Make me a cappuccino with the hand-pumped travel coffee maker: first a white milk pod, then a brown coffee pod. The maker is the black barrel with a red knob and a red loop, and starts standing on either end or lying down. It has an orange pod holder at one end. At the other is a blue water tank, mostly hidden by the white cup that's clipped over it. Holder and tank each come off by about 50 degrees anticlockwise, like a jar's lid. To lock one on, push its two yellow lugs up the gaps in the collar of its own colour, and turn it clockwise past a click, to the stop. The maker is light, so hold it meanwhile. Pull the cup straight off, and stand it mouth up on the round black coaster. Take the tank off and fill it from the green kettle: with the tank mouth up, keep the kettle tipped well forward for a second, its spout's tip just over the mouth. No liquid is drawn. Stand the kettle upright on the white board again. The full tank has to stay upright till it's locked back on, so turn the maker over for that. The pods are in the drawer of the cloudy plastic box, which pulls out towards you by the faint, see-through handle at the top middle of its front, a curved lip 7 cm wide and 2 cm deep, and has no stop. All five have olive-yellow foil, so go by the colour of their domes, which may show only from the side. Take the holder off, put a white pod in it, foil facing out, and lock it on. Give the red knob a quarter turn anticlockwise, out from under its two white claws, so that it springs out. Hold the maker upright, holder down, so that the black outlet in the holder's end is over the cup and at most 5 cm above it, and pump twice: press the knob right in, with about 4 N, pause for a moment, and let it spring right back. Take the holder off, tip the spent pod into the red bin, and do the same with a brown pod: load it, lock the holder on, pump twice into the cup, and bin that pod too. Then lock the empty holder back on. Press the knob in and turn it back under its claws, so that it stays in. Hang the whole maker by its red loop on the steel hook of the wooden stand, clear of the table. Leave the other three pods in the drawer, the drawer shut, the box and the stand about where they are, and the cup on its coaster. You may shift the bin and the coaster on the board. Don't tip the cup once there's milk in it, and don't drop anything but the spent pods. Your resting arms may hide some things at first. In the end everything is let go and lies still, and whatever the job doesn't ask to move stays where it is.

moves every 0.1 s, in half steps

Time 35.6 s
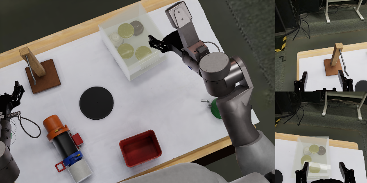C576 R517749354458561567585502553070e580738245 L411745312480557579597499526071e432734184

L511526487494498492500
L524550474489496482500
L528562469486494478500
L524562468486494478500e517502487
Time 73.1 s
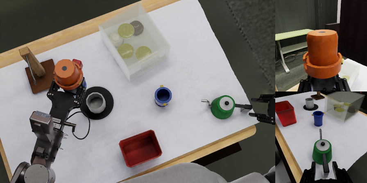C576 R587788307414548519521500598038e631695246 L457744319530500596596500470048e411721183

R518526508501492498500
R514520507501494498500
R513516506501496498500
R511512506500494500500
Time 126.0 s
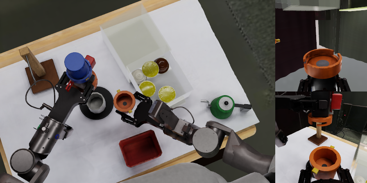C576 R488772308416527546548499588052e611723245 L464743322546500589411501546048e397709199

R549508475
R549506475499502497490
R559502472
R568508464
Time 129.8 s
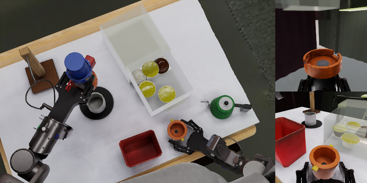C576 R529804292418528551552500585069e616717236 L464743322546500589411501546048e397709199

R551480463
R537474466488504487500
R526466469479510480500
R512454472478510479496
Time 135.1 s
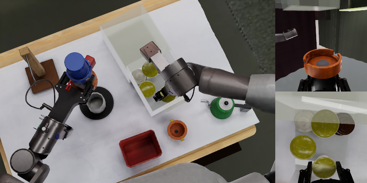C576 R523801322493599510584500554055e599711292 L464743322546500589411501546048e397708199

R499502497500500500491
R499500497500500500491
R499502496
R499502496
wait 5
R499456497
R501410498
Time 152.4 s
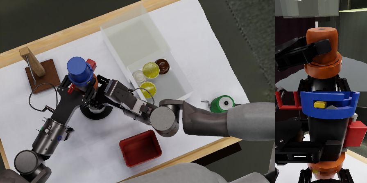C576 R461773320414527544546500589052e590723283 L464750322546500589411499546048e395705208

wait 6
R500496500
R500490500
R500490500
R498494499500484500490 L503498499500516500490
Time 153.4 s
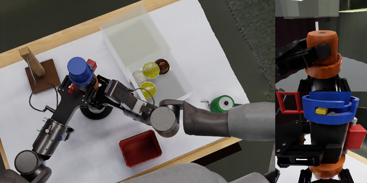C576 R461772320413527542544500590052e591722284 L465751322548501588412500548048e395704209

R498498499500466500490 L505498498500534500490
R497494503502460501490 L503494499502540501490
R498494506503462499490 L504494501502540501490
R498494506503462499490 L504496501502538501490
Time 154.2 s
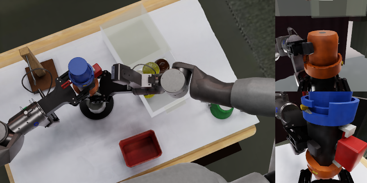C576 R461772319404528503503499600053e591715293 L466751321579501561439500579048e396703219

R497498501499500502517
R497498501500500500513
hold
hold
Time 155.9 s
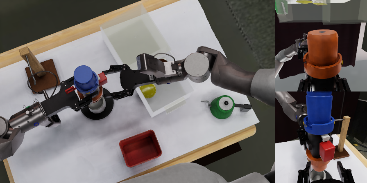C576 R476766319404526489489500599060e600708293 L469756317587500550450500587048e400706224

R529486514499478504489 L505538493498518499490
R528488523501482503493 L506540496500518500490
R516490516501488503500 L499528502500510500490
R514492513501490503490 L499516504
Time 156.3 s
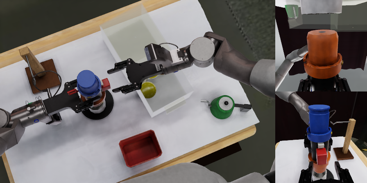C576 R481764321406523474473500596048e597707296 L470763316592500538462500592048e408711231

R516492510499490502490 L497508501
R514492513499490502493 L498504499
R511492510501490503500
R509494512501492503500
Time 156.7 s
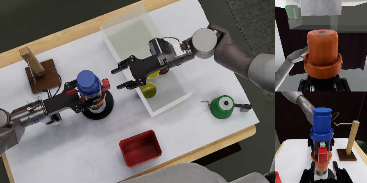C576 R484762322409522466465500594040e595707298 L470763316592500538462500592048e408711232

R511494510499492502500
R511494510499492502500
R506494508
R500498506
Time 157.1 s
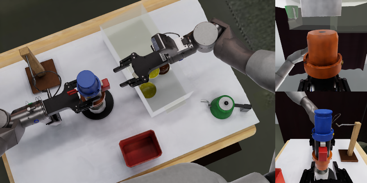C576 R485762323410521462461500592040e593707299 L470763316592500538462500592048e408712231

hold
hold
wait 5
R475506487
R449512476
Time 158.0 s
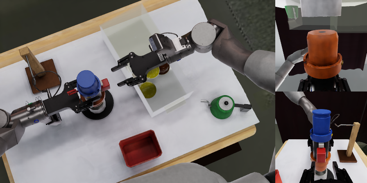C576 R482762322410521463462500592040e592707299 L470763316592500539461500592048e408712231

R445514468
R468510476
R484508486
R494506494501500498470
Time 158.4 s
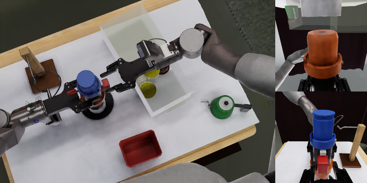C576 R476763319410521462461499592034e589709299 L470763316592500539461500592048e408712231

R498504495501500498470
R501504496501500498481
R503504499501500498486
R503504499498500499486
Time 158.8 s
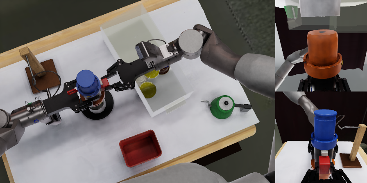C576 R476763318410521462461499592024e589709299 L470763316592500539461500592048e408712231

R503504499498500499486
R500502500515500505490
R500504500530500511490
R503504499531500513490
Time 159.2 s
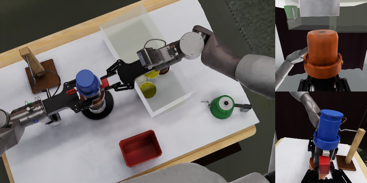C576 R475763319409521464461487591024e589709299 L469763316592500539461500592048e408712231

R503504499531500513490
R503504499531502513490
R503504499531502513490
R502502501533500514490
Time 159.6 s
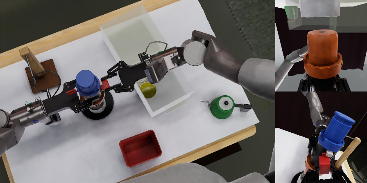C576 R475763318407519470464458583024e591710297 L469763316592500539461500592048e408712231

R502502501533500514490
R502502501531502513490e507518479
R502502501531502513490e509522475
R500502500531502513490
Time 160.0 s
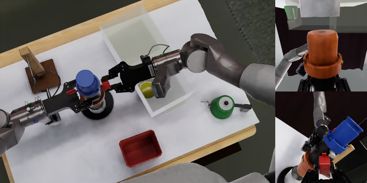C576 R476763319405517474470435569024e592713294 L469763316592500539461500592048e408712231

R500502500531502513490
R500502500531500513490
R500502500533500516490
R497502501533502516490
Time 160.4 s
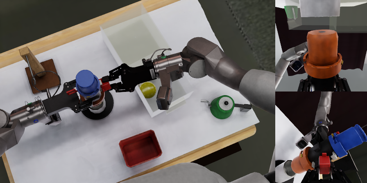C576 R476763319403512477478416550024e592717290 L469763316592500539461500592048e408712231

R497502501531502515490
R499500502531502513490
R499500502531502513490
R499500504533502514490
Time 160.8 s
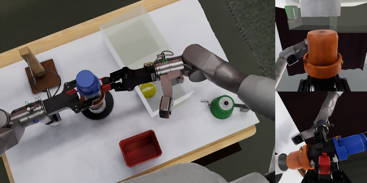C576 R476763318402508480486406531024e592720287 L470763316592500539461500592048e408712231

R499502504533502516490e494500504
R499502504533502516490e495496507
R499500502533500514490
R499500504521500507514
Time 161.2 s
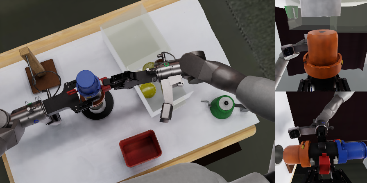C576 R476763318402501481497400506025e590720288 L470763316592500539461500592048e408712231

R499500504506502502509
R499500502500500500506
L492500506
L494500504
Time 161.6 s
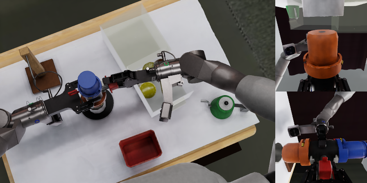C576 R476763319402501482498400505031e590720288 L471763315593500538462500593048e408712232

L494500504
R516500503 L494500504
R528500510 L494500504
R533502516 L494500504
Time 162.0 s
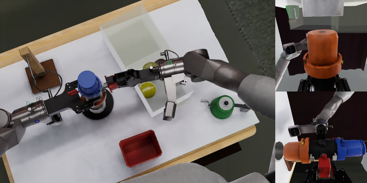C576 R479763320402501481498400505031e591719288 L471763315593500538462500593048e408712232

R525502513 L494500504
R520502509 L492500504
R518502508 L492500504
R516502508 L494500504
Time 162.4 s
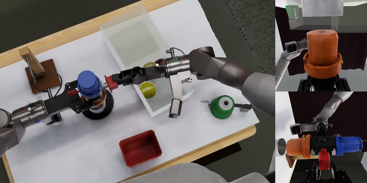C576 R482763322402501481498400505031e593718288 L470763315593500538462500593048e408712232

R514502507 L495500502
R513500506 L495500502
R513500506501502498476 L495500502
R511500504503502499476 L495500502
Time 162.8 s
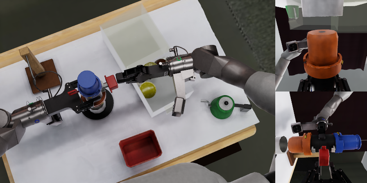C576 R485763323402502481497400505023e594717289 L470763315592500538462500592048e408712232

R508500503502500501485 L495500502
L495500502
L495500502
L497500503
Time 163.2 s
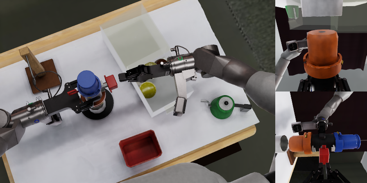C576 R485763323402502482498400504006e594717289 L470763316592500538462500592048e408712231

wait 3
R473500493
R448500486
R450496485
R463494485
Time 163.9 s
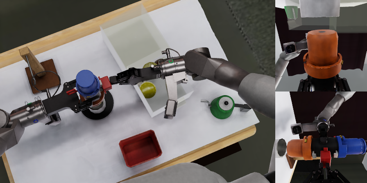C576 R478764321402502482497400504005e591719288 L469763316592500539461500592048e408712231

R480494491 L503498499
R491494495 L503498497
R497496497 L503500497
R496496499
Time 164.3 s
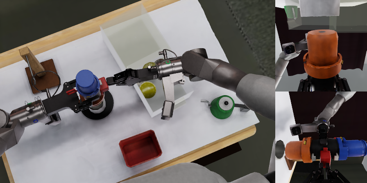C576 R477764320402502481497400504005e590719288 L469763316592500539461500592048e408711231

R496496499
R497496497
R525496509
R552496520
R548502521
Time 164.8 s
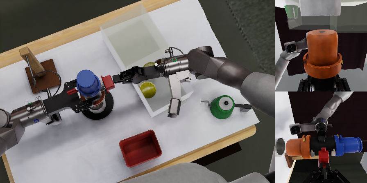C576 R483763322402501481498400504005e592718289 L470763316592500539461500592048e408712231

R521504512
R503500503
hold
hold
R480500491
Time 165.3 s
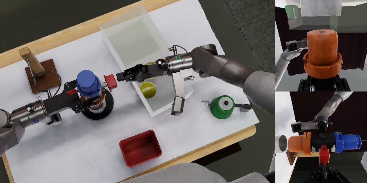C576 R484763323402502482497400504005e593718289 L470763316592500539461500592048e408712231

R460500482
R458496481
R466496482
R481496489
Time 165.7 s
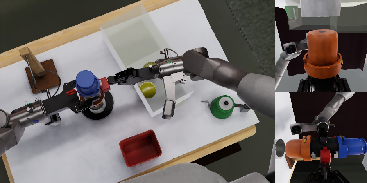C576 R477764321402502482497400504005e591719288 L469763316592500539461500592048e408712231

R490496492
R495496496
R495496496
R495498496
R497498497
R512496502
R525496509
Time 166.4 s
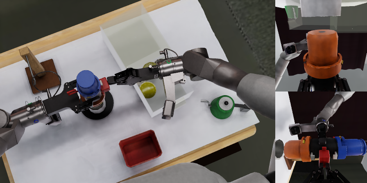C576 R478763321402501481498400504005e591719288 L470763316592500539461500592048e408712231

R528500510
R524502510
R520502509
R516502508
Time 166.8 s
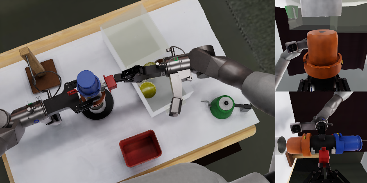C576 R482763323402501481498400504005e592718289 L470763316592500538462500592048e408712231

R513502505
R514500503
R516500503
R516500501
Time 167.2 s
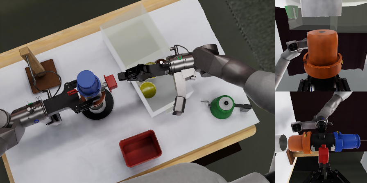C576 R485763324402501482498400504005e594717289 L470763316592500538462500592048e408712231

R509502499
R505502498
R501502496
hold
hold
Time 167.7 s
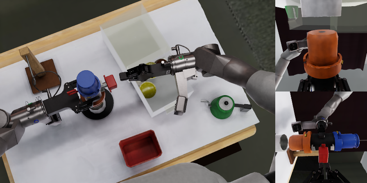C576 R486763324402501482498400504005e594717288 L470763316592500539461500592048e407711230

R501502498482504496512 L495472509500484500490
R501502498467510493512 L488446515500470500490
R501500496465510492519 L483432513502468501490
R502502494467508493514 L483436517502470501490
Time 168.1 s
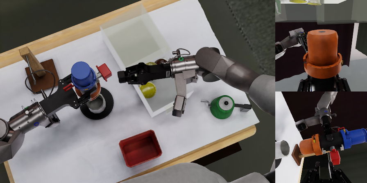C576 R486763324401503487494404526023e597717286 L466754320582501558442500582048e399705222

R501500496480506495508 L492458512503484499490
R501500496479506495514 L501482503
R500500500468508493512e516486501 L502496501
R501502496464508494519e518484504
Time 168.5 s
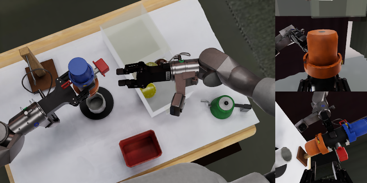C576 R486763324400504491492410543038e599716285 L466751321579501561439500579048e396703219

R499504496465508492514
R496502494465510490520
R496502494467510491514
R494504492465508492514
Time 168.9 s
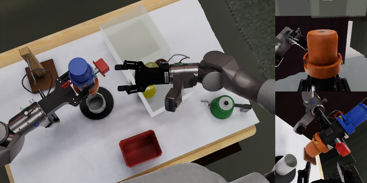C576 R485764323400510498492428568063e603713286 L466751321579500561439500579048e396703219

R493506491465508492508
R490504492465508492500
R488502492465508492500
R486502491467510493500
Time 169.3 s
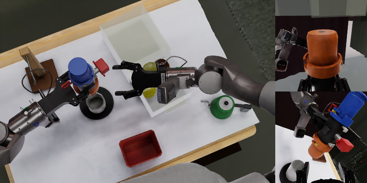C576 R483765322401515501493447584069e604712286 L466751321579500561439500579048e396703219

R484502490465510492500
R483504488465508492500
R483506488464508494500
R484504490468508495500
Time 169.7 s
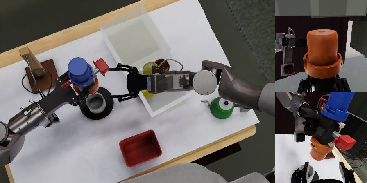C576 R480766321402521504498471596069e605711286 L466751321579500561439500579048e396703219

R484502490472506495500
R487502489477504494500
R488500492479506495500
R487500494478506497500
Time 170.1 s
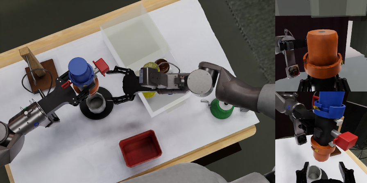C576 R477768319404526504502492600069e605711286 L466751321579500561439500579048e396703219

R486500493476506496500
R491500497486504497500
R494494498e498508493
Re500506494
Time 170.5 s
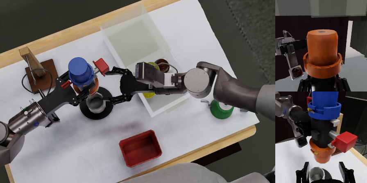C576 R476767319404528504504499600069e604712285 L466751321579500561439500579048e396703219

hold
hold
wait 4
R475510500
R446520502
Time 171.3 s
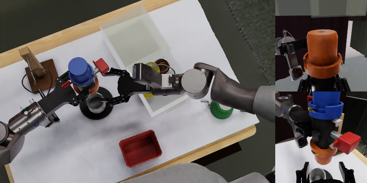C576 R472769318404528504504500600069e602714285 L466751321579500561439500579048e396703219

R435520505
R440514507
R460510505
R477506505
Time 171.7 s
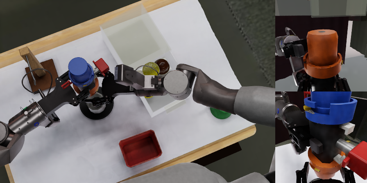C576 R462772318404528504504500600069e593719287 L466751321579500561439500579048e396703219

R485506505
R492502504502500501468
R497500503502500501468
R501502504500500500479
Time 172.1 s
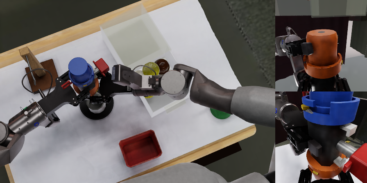C576 R461772319404528504504500600052e591720287 L466751321579500561439500579048e396703219

R501500503500500500486
R501500503500500500486
R501500503500500500486
R501500504500516500490 L497500501500482500490
R501500504502532501490 L497500503500466500490
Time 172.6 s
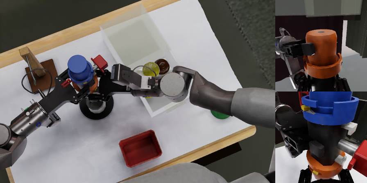C576 R460771320405527513513499599052e592721285 L465750322573500568432499573048e396703217

R503504492500536500490 L501504492498464499490
R503506491498536499490 L501506492496464499490
R503504492498538499490 L498504493497462497490
R503504492498538499490e491534448 L498504495499462497490
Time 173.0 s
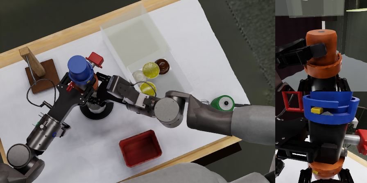C576 R461772321412527539540498592052e593725278 L465750323551500586414499551048e394703210

R501504492497520501490e492524463 L500504494498480499490
R499504491 L502502494
L499490497
L499482497
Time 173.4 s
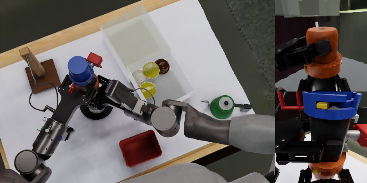C576 R461772320414527544545500589052e592727274 L465749322546501589411500546048e394704209

L499484497
L499488497
L498490499
L498488499
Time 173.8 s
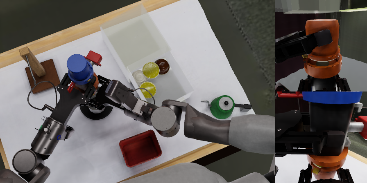C576 R461772320414527544545500589052e592728274 L465746322546500589411500546048e393702208

L498488499
L499488497
L498488499
L498494499e494488506
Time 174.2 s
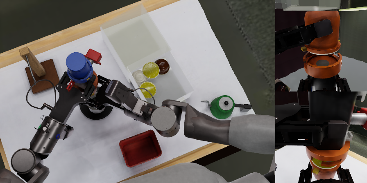C576 R461772320414527544545500589052e592728274 L465743322546500589411500546048e393701207

Le495490507
L501504496
L501504496
L499504497
L499504497
L499504497
L499504497
L499504497
L501504498
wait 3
R523502483510498489490
